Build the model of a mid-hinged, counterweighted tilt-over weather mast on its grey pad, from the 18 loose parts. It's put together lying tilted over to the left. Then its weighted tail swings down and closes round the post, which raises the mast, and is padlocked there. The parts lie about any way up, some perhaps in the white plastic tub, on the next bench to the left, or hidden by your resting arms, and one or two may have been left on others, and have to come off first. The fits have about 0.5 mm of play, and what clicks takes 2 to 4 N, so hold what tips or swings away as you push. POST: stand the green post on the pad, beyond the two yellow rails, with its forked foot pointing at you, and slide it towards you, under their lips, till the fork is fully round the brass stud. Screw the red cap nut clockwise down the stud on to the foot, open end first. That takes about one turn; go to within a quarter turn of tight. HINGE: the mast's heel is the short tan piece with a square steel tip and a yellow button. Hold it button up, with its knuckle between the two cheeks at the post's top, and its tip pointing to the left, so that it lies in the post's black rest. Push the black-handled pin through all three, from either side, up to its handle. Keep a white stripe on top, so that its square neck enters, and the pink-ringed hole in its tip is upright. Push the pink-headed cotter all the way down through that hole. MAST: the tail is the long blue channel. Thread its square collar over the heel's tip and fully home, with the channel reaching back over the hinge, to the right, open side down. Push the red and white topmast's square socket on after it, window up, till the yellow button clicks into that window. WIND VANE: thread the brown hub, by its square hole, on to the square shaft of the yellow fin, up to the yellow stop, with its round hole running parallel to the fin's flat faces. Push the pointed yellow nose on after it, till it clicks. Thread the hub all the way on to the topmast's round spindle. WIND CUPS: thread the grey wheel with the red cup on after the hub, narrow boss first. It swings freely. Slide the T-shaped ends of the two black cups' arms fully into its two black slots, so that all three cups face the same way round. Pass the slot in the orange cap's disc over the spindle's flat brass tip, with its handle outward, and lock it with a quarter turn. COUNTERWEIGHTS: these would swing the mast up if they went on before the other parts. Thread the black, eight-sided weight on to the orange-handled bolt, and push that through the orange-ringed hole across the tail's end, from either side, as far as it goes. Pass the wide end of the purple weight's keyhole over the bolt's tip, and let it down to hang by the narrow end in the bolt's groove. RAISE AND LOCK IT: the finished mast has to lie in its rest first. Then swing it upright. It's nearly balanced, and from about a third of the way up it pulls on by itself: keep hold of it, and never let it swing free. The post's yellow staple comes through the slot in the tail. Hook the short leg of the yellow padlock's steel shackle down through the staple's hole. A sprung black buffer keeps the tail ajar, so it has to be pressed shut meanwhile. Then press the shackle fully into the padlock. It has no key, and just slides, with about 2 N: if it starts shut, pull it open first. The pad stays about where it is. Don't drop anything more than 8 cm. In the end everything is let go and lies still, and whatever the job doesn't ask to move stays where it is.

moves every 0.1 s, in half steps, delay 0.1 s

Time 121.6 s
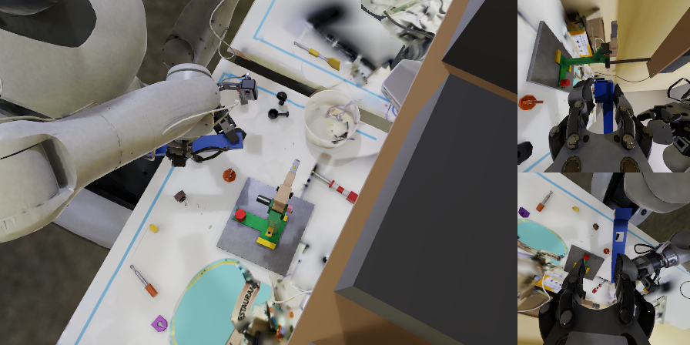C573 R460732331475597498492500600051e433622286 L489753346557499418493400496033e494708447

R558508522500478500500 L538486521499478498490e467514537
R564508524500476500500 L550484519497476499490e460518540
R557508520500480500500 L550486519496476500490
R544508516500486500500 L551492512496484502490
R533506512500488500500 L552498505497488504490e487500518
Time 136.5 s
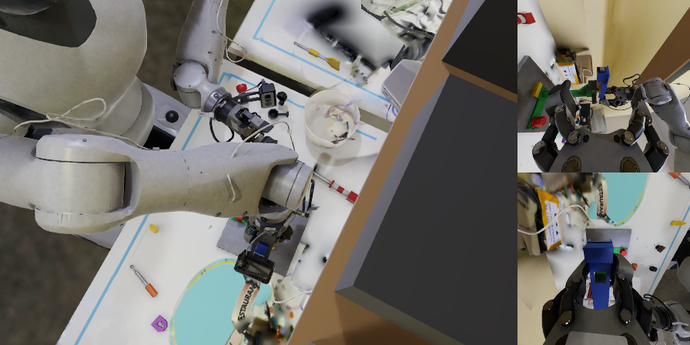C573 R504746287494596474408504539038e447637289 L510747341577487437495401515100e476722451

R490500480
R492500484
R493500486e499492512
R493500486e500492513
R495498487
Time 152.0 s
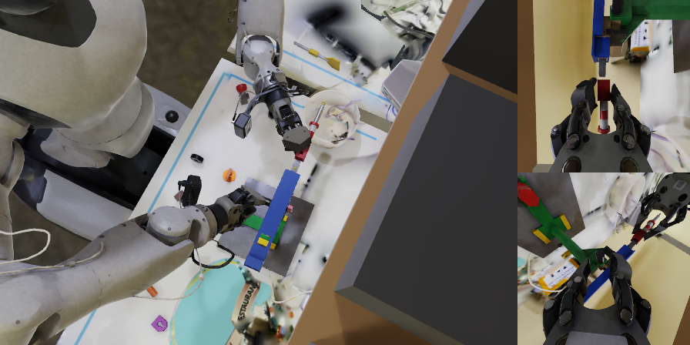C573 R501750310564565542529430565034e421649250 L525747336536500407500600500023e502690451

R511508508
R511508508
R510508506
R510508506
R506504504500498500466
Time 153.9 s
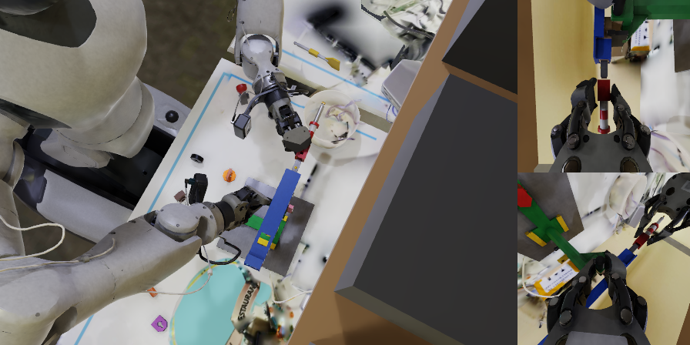C573 R504752312564565542529430565015e425651252 L525746336537501407500600501023e502689451

L491500487e495514503
L494502492e492514506
L495502498
L496502500
L496502500
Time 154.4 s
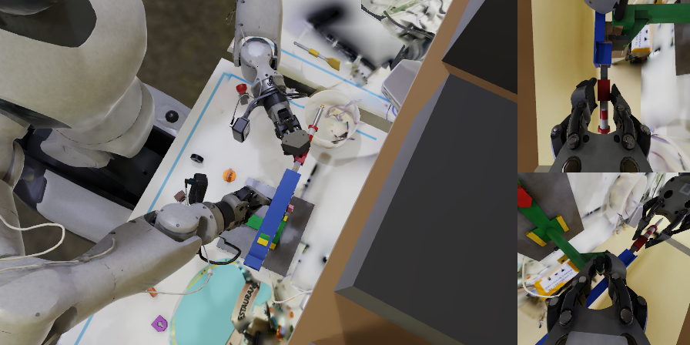C573 R504752312564565542529430565015e425651252 L524745334537501407500600501023e502691451

L496502500
L497502499
L498502501
hold
L496500493
L495500487
L492498484
L493500486
L495500491
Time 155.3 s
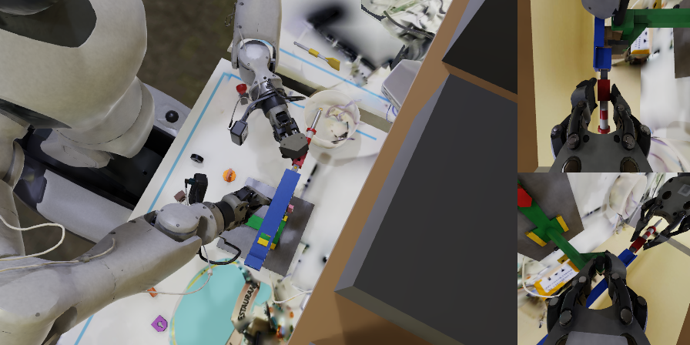C573 R504752312564565542529430565015e425651252 L523746332537501407499600501023e502692450

L495500491
L496500488
L495500489e494512501
L497500495e494510505
hold
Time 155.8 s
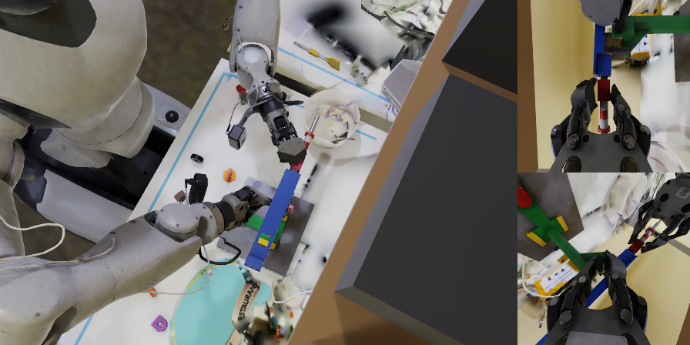C573 R504752312564565542529430565015e425651252 L522745329537501407499600501023e502693448

hold
hold
L497500495
L495500491
L494500488
L493500486
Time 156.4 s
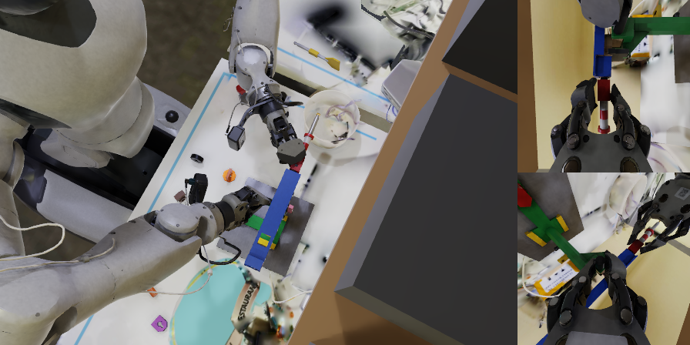C573 R504752312564565542529430565015e425651252 L521746329537501407499600501023e502694448

L495500491
L497498495
L496498496
L496498497
L496498497
L496498497
L498498496
L498498496
L496498497
L496498497
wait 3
R500500500500500500514 L496500497500502500514
R500500500500500500512 L496500497500502500511
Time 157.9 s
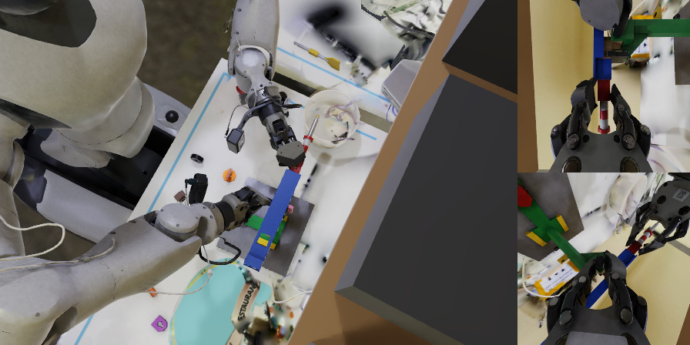C573 R504753312564565542529430565016e425651252 L521746327537501407499600501024e502695447

R500500500500500500509 L499500498500500500509
L507500505
L504500504
L504502503
hold
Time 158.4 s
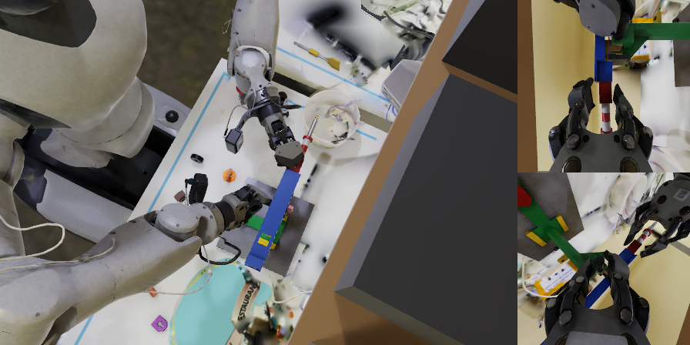C573 R504752312564565542529430565026e425651251 L520745327536501407499600501033e502695447

hold
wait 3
R480482488 L491500527
R463464476 L480500553
R460464469502508504500 L479510569507504501494
R461472471504516507500 L484514571513508503494
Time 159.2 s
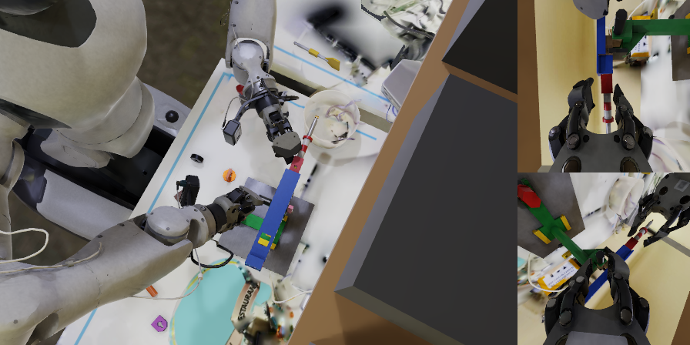C573 R499749309564565542530430565026e420648250 L518745334536502407500600502033e500692452

R471484483503512505500 L495506547510506502500
R479502490504518507500 L508512543517510503500
R479518490505530515500 L515522551526518503500
R474524497507532519500 L527522562530518501500e469458549
R474524502507530519500 L526522561531518500500e470464542
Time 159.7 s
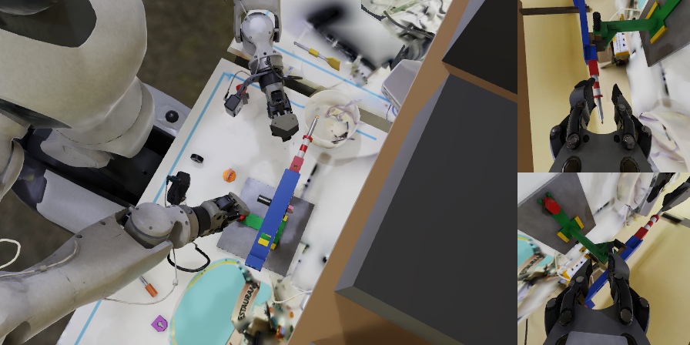C573 R492749305564570531548431554026e413646247 L518751348523520405499598520028e495683464

R473526500507532519500 L531520561530516501500
R473524500507532519500 L531520561530518501500
R471524501507530519500 L531520561530518501500
R474524502506530517500 L530520559530518501500
R472526503507532519500 L529518557531520500500
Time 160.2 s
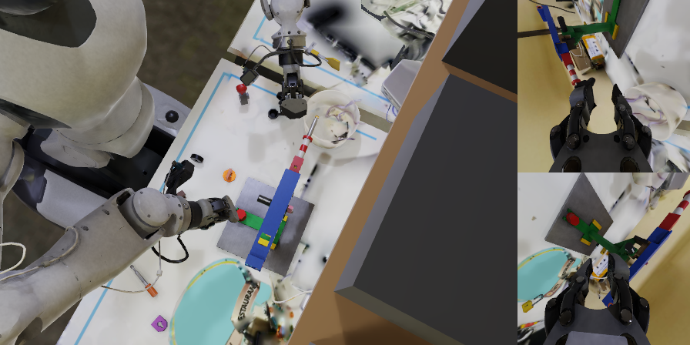C573 R486755304559579517573439531026e415650247 L523758364505547412503588547028e490676471

R471526508507532519500 L529518557531520500500
R470524511507530519500 L529518557529518499500
R469524514507530519500 L527522558530518501500
R469524514506530517500 L526522556530520501500
R466526517507530519500 L526520556530520501500
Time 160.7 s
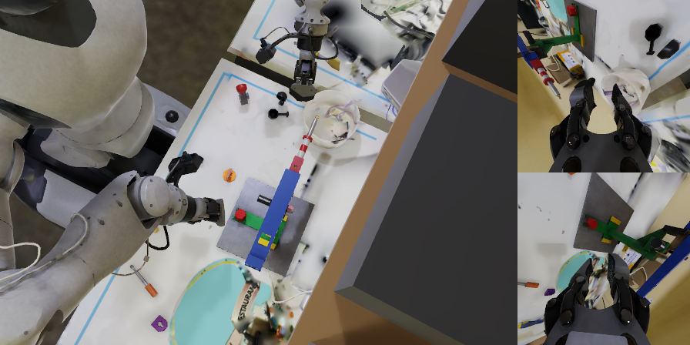C573 R479761304548587505587452503026e420655247 L529765380489571430513571569028e491673470

R463526519507530519500 L524524557532520502500
R465524520506530517500 L524524557532520502500e520508478
R463524521507532519500 L524524557531522500500e520510477
R463524521507532519500 L522526556530520501500
R463524523507530519500 L520526557530520503500
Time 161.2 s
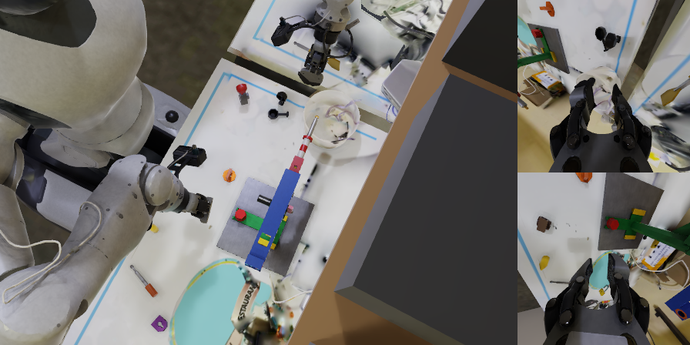C573 R469768309533594499591468473026e426662249 L535771396477587457528548583028e496674464

R461526524507530519500 L523524558530520503500
R462526526507532519500 L524524557532520502500
R460524527505532520500 L523526558532520502500
R459524530507530519500 L523524558530520503500
R461524529506528517500e507546505 L519524555530520503500
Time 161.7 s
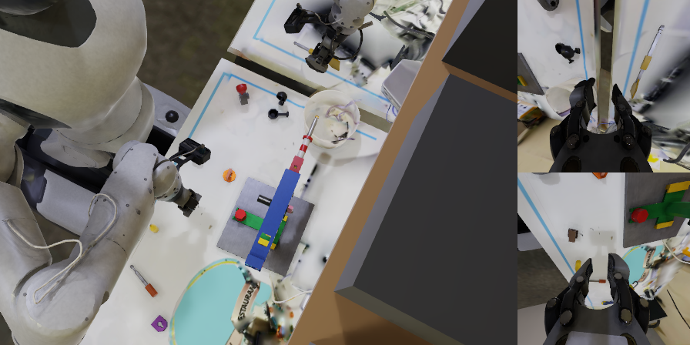C573 R459774315516599497582485445026e430671251 L540778411470595489543524587028e503675455

R473516518504518512500 L513514534519512502500
R478512518505514509500 L509512527514510502500
R479512515503518510500 L510514533516510501500
R478512514503516510500 L506514529514510502500
R484510513504512507500 L503512523513508503500e515490468
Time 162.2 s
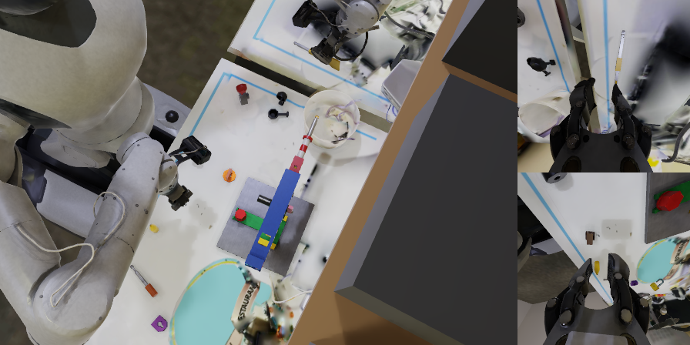C573 R452777319506600499572495431026e432678252 L544781421469595509553509584028e507676448

R488506508502508504500 L502508517510506502500e513486469
R492504506502506504500 L507502514509506500500
R490504507502506504500 L506504512507504501500
R492506506500506504500 L502506513507504501500
R492506506500506504500 L500506513507504501500
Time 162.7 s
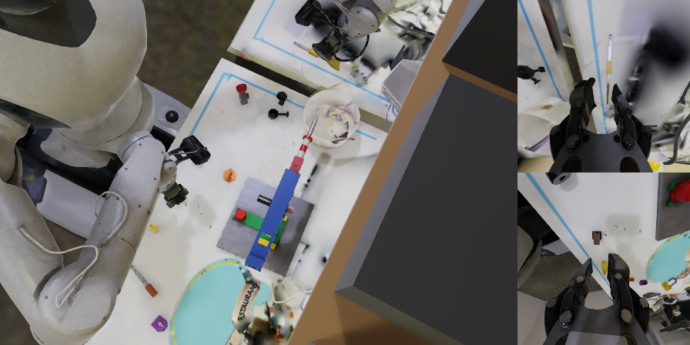C573 R449779321502600500567499426026e432681252 L546783424469593518557503582028e509675442

R492504506502506504500 L500506513505504502500e508492476
R491504505502506504500 L501506511505504502500e510490475
R496502502 L503500510
hold
hold
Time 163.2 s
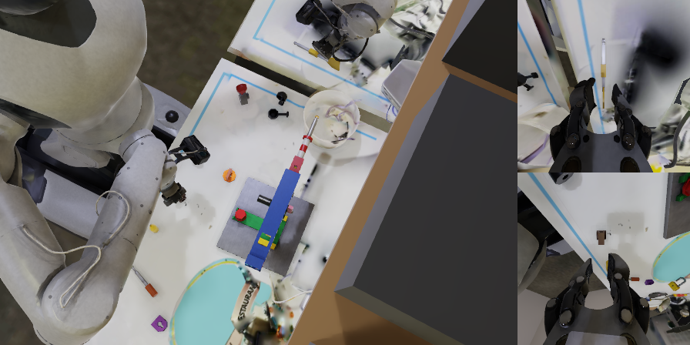C573 R448780323499600501564501423026e432683253 L546784427469592523559500581028e510675438

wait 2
L496520500
L489540501
L488532504
L489528505
L491528505
